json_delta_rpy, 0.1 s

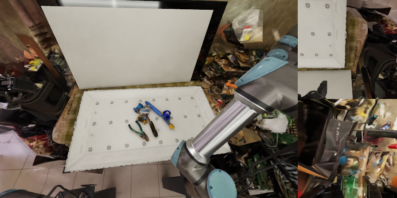R 536 -810 166, 0 1 -100, -6 100 1, 41. L 375 368 411, 47 1 -88, 1 100 2, 88. Camera 69 2 751, 55 -14 -82, -15 -99 7

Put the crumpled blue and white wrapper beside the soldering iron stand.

{"right": {"position": {"x": 0.0, "y": 0.0, "z": 6.0}}}
